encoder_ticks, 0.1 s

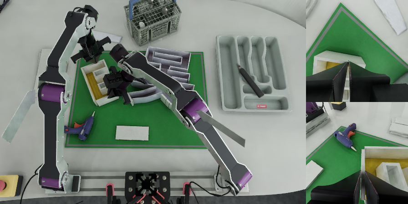R joints 42 149 125 -50 -38 -66, 330 156 53, -27 58 -77, 91 41 0, 7. L joints -8 145 131 -75 0 -44, 481 223 71, 2 0 -100, 59 -81 1, 0. Camera 0 -6 861, 35 -2 -94, -1 -100 1
2528,3739,3468,1476,1621,1302,7,1954,3693,3535,1190,2049,1553,0

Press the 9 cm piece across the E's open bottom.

2528,3739,3468,1476,1621,1302,0,1955,3705,3527,1196,2049,1552,0
